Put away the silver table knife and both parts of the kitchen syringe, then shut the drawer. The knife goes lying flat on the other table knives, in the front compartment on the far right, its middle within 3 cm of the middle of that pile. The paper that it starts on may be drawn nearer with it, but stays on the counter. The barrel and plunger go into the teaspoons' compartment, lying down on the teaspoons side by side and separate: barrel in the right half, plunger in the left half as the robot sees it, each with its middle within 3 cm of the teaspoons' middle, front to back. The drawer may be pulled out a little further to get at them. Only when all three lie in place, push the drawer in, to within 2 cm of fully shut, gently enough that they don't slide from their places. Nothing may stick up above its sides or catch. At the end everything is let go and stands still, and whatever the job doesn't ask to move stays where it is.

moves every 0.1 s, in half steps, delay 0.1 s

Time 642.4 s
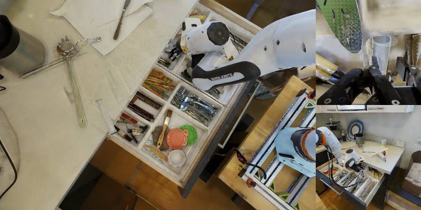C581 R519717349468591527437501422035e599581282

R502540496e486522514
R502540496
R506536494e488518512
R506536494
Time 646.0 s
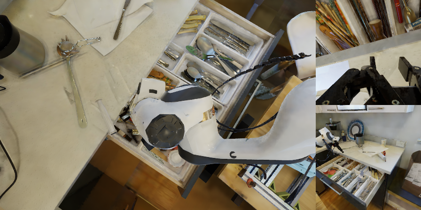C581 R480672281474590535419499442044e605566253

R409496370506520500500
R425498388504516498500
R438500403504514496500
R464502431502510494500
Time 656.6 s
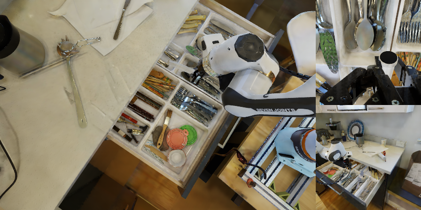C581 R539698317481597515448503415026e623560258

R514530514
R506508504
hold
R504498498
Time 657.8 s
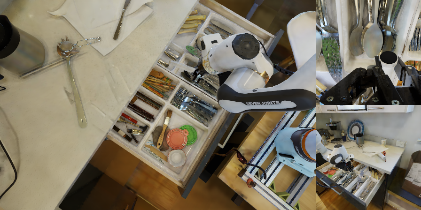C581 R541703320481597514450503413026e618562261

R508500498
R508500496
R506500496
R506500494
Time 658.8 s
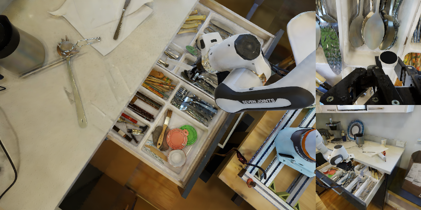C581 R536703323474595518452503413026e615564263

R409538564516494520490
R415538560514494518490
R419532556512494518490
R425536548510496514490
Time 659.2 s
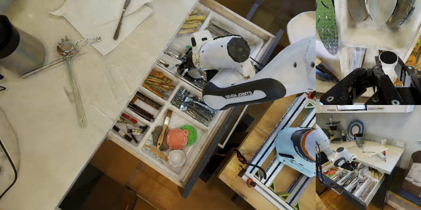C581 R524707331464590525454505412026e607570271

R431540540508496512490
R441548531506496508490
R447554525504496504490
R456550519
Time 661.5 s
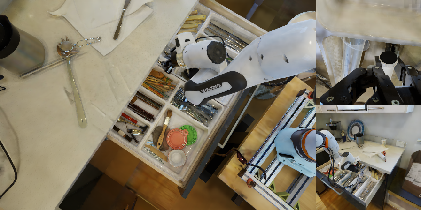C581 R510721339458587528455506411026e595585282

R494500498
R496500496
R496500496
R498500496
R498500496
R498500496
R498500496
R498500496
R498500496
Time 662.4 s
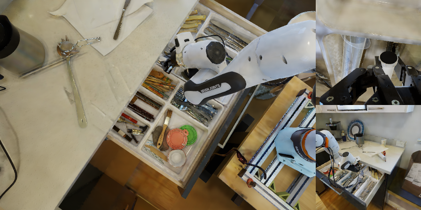C581 R510721339458586528455507411026e594586282

R498500494
R498500494
R498500494498502502514
R498500494498502502508
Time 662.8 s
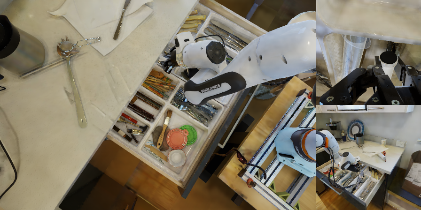C581 R510721339458586528456507411026e594586282

R498500494498502502508
hold
R498500496
hold
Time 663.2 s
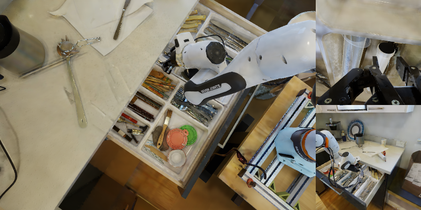C581 R510721339458586528456507411034e594586282

hold
hold
hold
hold
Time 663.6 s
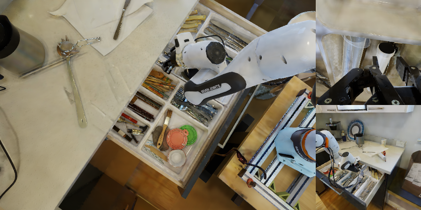C581 R510721339458586528455507411034e594586282

R508486492502500504500
R516472488506500508500
R532450479504500508500
R549432471
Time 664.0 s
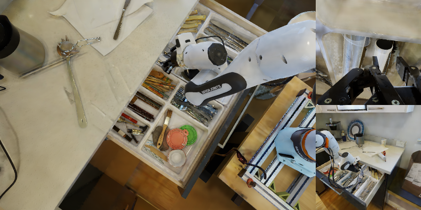C581 R509720339456585530454507411034e595585282

R559394463492502492500
R567362460484506482500
R571338458477510473500
R563368465483510478500
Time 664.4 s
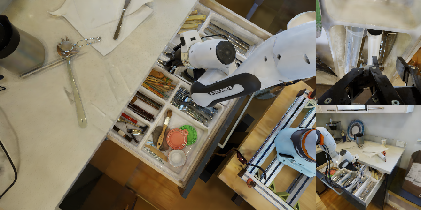C581 R513709336457586528454505411034e601577277

R565366459479512476500
R557376463475522477500
R547372475471530475500
R518382496472540483500
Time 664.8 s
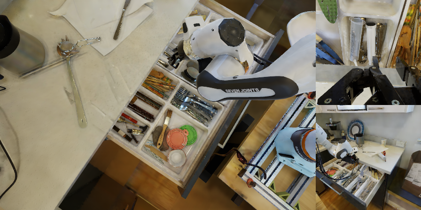C581 R517690332468592522448502414034e612565264

R492396514474546489500
R469426529478550496500
R455450537480552498500
R445468545482552498500
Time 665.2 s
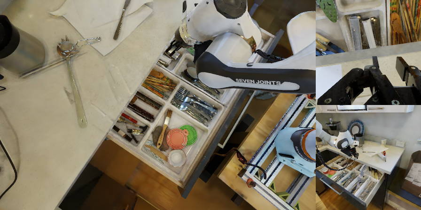C581 R515674334474595517431494428034e617562261

R437476549482552500500
R431482552482552500500
R427482554482554502500
R423484554482554502500
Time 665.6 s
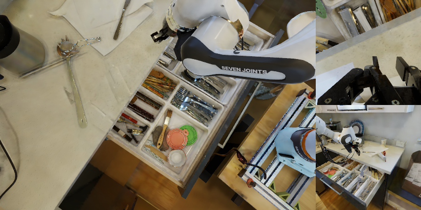C581 R505669340476595518415488449034e611566264

R419484552482554504500
R413490552482552504500
R411494554480552504500
R433498540484538502500
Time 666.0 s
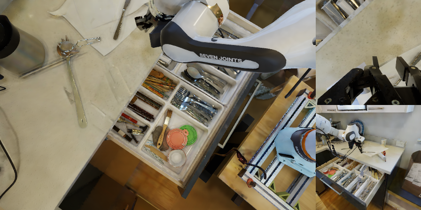C581 R494667348477596518405482474034e602572268

R431504540484536502500
R427508542484538504500
R437504535486534502500
R437508537488530502500
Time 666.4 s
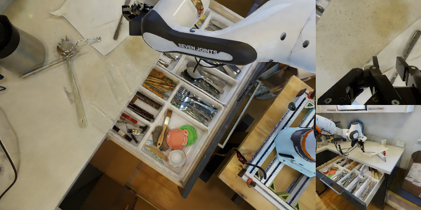C581 R485668354478596518403478494034e593581272

R441508533488528502500
R445508531488526502500
R451506527488522502500
R461502523490516502500
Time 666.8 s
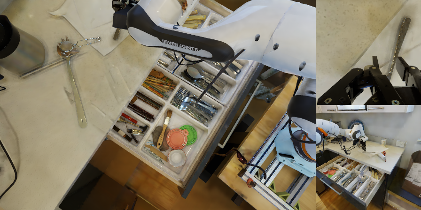C581 R477670359479596518403477509034e586590276

R470500519490514502500
R476496515490512502500
R478496511490510500500
R480494510490508500500
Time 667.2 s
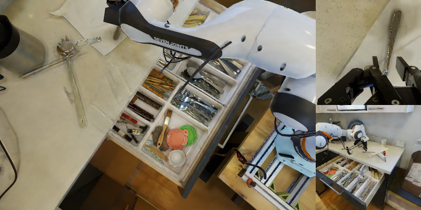C581 R473672362479596518404476516034e583598279

R480496508492508500500
R480496508492508502500
R484496504492506500500
R490494500492504500500
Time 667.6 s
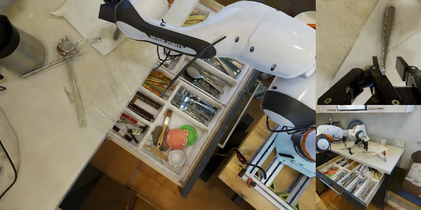C581 R470672364479596518405476521034e581603281

R494490498492502500500
R498490494492500500500
R500488492492500500500
R502488492492500500500
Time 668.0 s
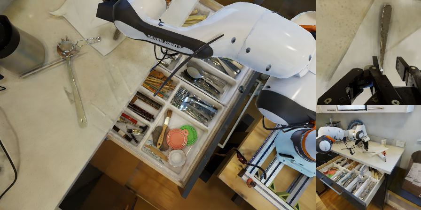C581 R469673365479596518406475522034e580606282

R502488492492500500500
R502490492492500500500
R502490492492500498500
R502490492492500498500
R502490492492498500500
R502490492494498500500
R502490492494498500500
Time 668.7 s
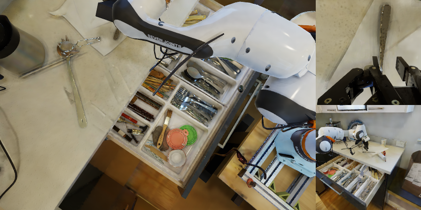C581 R469673365479596518406475522034e580607282

R502490492494498500500
R498508496494498500500
R494524502494500500500
R490542506494500502500
R484550510494500502500
R482544510494500504500
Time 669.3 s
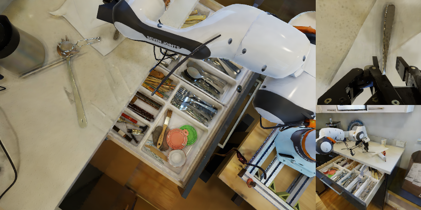C581 R469677365480596517405477523034e579609283

R480536510496498504500
R480524506496498506500
R478516502496498506500
R480504500496498506500
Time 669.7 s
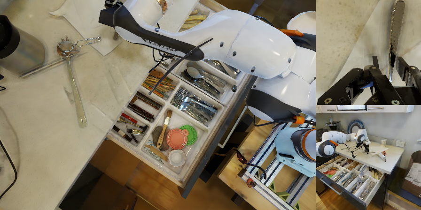C581 R468684367481597518405477523034e578616285

R484500498494498506500
R488500496494500504500
R492502494494500504500
R494502492494500504500
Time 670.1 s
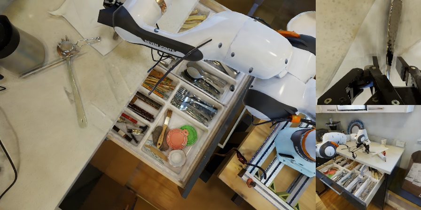C581 R467685368480596518406476523034e578618286

R494502490492498502500
R494500490492498502500e500512506
R494500490492498502500
R496502490492498502500
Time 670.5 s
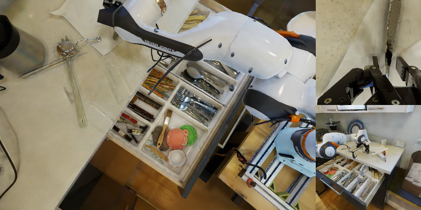C581 R467685368479596518406475523034e578618286

R498502490494498502500
R498502490494498502500
R498502490494498502500
R498502490494498502500
R498502490494498502466
R498502490494498502466
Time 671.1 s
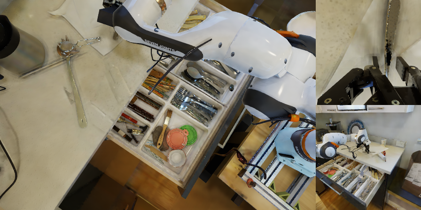C581 R466685368479596518406475523032e578619286

R498502490494498500469
R500500492496498500479
R502498494496498500487
R502498494496498498487
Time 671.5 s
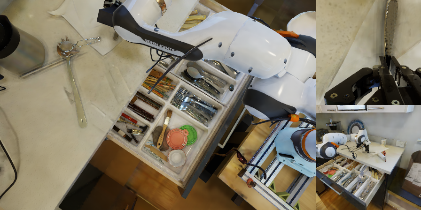C581 R466685368478596517406475524012e578619286

R502498496496498498487
R502498496
R502498496e500506502
R502498496e500504502
R502498496e500504502
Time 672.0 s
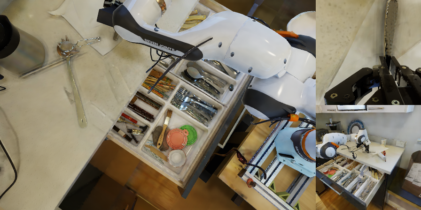C581 R466685368478596517406475524012e578619286

R506480494e502486498
R508464492e504470494
R522444483
R537424475
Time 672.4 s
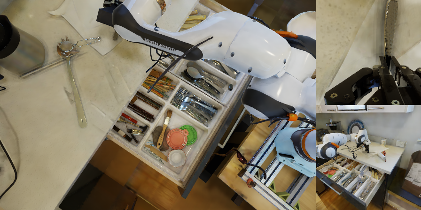C581 R466684367478596516406475524012e578618286

R563418467498492498490
R583422462500488496490
R611438463500480494490
R633454461500474492490
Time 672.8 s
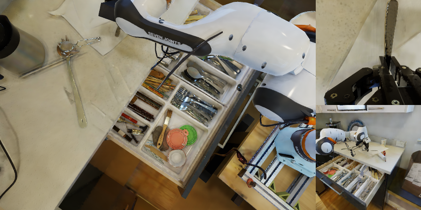C581 R470676366478596515406475521012e581607284

R657472468500464490490
R671484470500458488490
R683490474500452488490
R687492474500450488490
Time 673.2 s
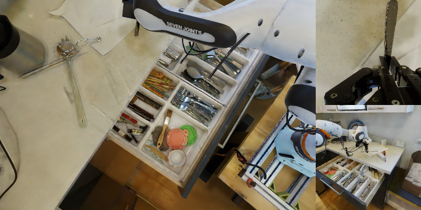C581 R488673366480597512402480506012e589590280

R685490472502448490490
R681490470502448490490
R679488468502446492490
R677488468502446490490
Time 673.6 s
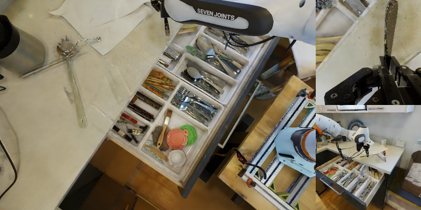C581 R512674367484598507403485483012e601577278

R677490472504446490490
R675492474504446490490
R675498474506446490490
R673502476506446490490
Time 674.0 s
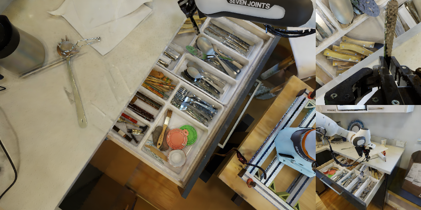C581 R535675366488599502409490459012e612569275

R669518476506448490490
R665530478506448490490
R657550478506452492490
R647566479506454492490
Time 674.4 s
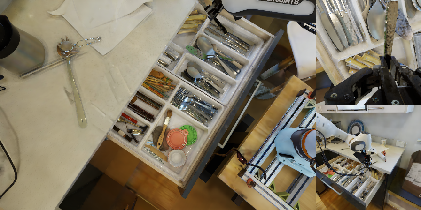C581 R558679366492600500421493439012e620565273

R635584477506458492490
R623596479508460492490
R611600479508464492490
R600604482506468492490
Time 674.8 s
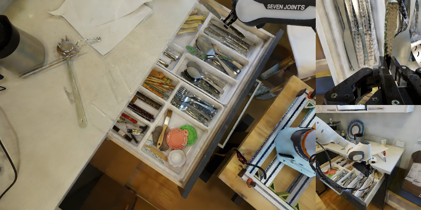C581 R576693364495600499434496425012e623564274

R584590488504472494490
R568576492504476496490
R542546495504484498490
R522520495504490500490
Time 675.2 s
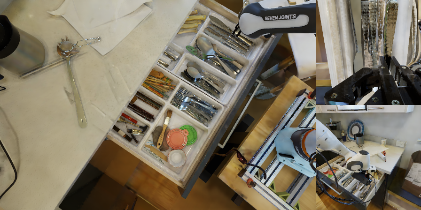C581 R588707363499600500443499418012e622567278

R508502494504492502490
R502494494504494502490
R502492492504494502490
R502494492504494502490
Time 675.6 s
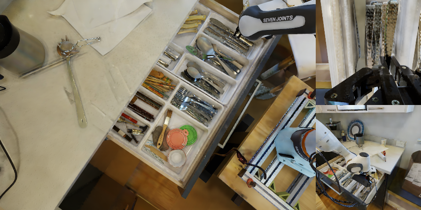C581 R589709363499600500444500417012e621568280

R502494492504494502490
R504494492504496502490
R504494492504496502490
R504494492504496502490
R504494492504496502490
R504494492
R504494490
R504492490
R502490490
